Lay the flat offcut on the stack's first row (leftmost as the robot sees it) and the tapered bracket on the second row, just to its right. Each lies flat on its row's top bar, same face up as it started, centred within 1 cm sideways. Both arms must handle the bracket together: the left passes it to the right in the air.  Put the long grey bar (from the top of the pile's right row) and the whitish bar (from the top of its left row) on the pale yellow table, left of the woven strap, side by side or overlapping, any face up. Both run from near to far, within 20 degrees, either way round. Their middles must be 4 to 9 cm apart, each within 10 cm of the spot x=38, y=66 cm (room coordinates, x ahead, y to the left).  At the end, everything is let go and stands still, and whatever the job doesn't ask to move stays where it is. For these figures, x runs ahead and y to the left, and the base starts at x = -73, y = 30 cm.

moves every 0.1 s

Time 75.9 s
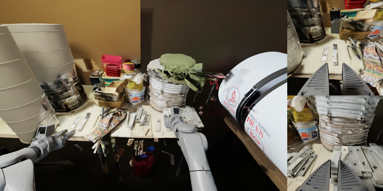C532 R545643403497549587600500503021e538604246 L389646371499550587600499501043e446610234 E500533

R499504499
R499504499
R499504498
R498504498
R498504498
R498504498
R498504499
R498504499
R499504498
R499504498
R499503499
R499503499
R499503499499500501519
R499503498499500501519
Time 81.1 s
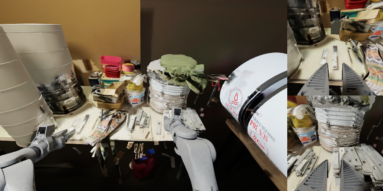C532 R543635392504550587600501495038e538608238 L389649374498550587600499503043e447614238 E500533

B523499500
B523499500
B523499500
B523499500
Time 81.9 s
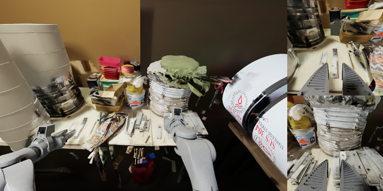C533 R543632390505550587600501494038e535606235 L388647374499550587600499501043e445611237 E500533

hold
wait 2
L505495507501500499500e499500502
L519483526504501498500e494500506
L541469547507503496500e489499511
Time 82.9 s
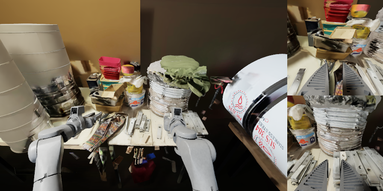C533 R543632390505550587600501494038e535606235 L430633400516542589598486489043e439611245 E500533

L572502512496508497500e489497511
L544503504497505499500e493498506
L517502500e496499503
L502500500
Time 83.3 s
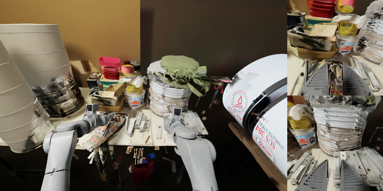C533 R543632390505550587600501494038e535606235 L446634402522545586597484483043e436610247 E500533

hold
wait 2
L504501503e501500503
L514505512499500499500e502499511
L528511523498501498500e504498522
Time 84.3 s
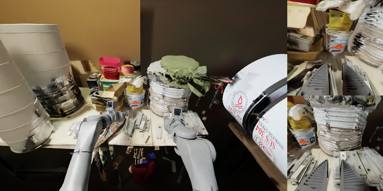C533 R543632390505550587600501494038e535606235 L471644418526550583596481482043e440606265 E500533

L558518538495501503500e512482550
L553518534495501505500e512479549
L544516529496500507500e512477545
L532515523497499508500e511476540
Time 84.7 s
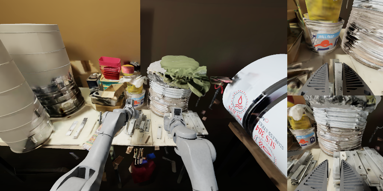C533 R543632390505550587600501494038e535606235 L492653429522558579598487482043e445599283 E500533

L521512519497499509500e510477535
L511509515497498509500e509478529
L506505511498498507500e507483522
L502501507500499504500e504490512
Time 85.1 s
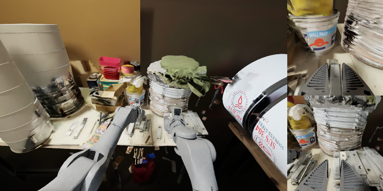C533 R543632390505550587600501494038e535606235 L496658434513563577599498485043e448591293 E500533

L501499504e501496505
L501499502
hold
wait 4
L499504502e502498502
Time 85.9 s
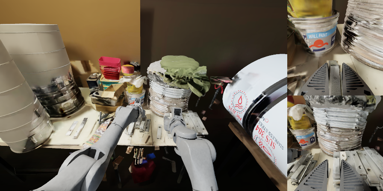C533 R543632390505550587600501494038e535606235 L496658435513562577599498485043e449590294 E500533

L499512505e507497504
L501514506e509496504
L505507502e507497503
L504500501
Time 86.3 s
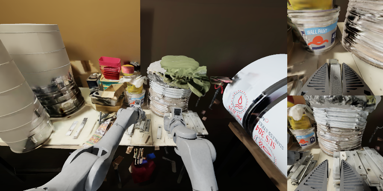C533 R543632390505550587600501494038e535606235 L496662436513562577599498485043e450589295 E500533

hold
hold
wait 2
L500500500500500500460
L500500500500500500460
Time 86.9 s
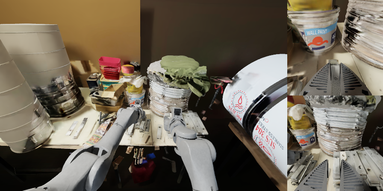C533 R543632390505550587600501494038e535606235 L496662436513562577599498485028e450590295 E500533

L500500500500500500473
L500500500500500500473
L500500500500500500474
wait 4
L496500495e494504495
L492499483e483512486
L492501477e480515482
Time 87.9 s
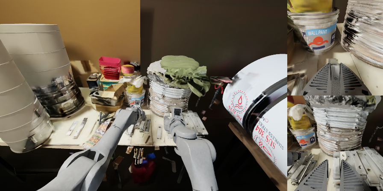C533 R543632390505550587600501494038e535606235 L496660433513562577599498485028e448592293 E500533

L493504485e488509488
L496504494
L500502498
L501501498
L501501498
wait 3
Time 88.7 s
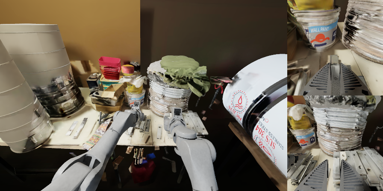C533 R543632390505550587600501494038e535606235 L495661430513562577599498485028e445594290 E500533

hold
hold
hold
L500500500500500500515
L500500500500500500515
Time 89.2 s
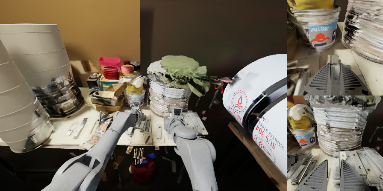C533 R543632390505550587600501494038e535606235 L495661430513562577599498485033e445594290 E500533

L500500500500500500514
hold
hold
hold
L500498499e499501499
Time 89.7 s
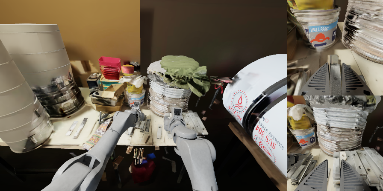C533 R543632390505550587600501494038e535606235 L495661430513562577599498485040e445594290 E500533

L500492496e499504495
L500484491500499499500e498507490
L499477486e497510486
L499472481501499498500e496512482
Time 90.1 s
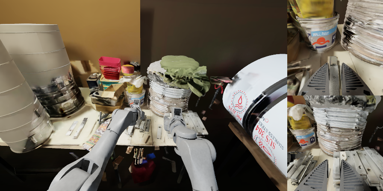C533 R543632390505550587600501494038e535606235 L495653426513562578599497486040e444596286 E500533

L497469476e495514479
L494468472501499500500e495513478
L493467471502499500500e495512478
L491469472e496511479
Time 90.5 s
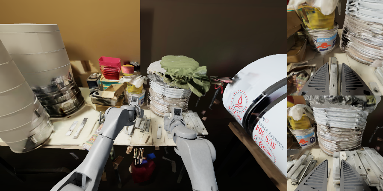C533 R543632390505550587600501494038e535606235 L493639415513560579599497487040e442601278 E500533

L490474474502500501500e497509482
L493480479e497507485
L495489486e498504491
L496496494e499502497
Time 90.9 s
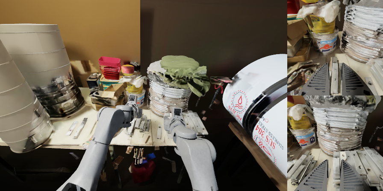C533 R543632390505550587600501494038e535606235 L491632408512558580599498486040e441604273 E500533

L497499499
L498500500
hold
hold
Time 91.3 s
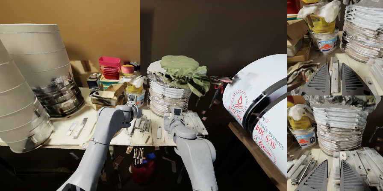C533 R543632390505550587600501494038e535606235 L491632408512559580599498486040e441604273 E500533

hold
hold
hold
hold
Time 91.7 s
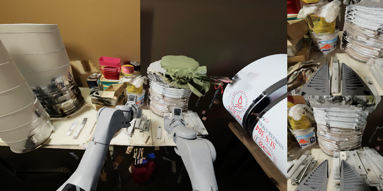C533 R543632390505550587600501494038e535606235 L490632408512559580599498487040e441604273 E500533

hold
hold
hold
hold
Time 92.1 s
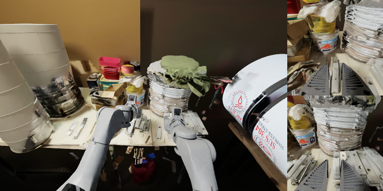C533 R543632390505550587600501494038e535606235 L490632408512559580599498487040e441604273 E500533

done
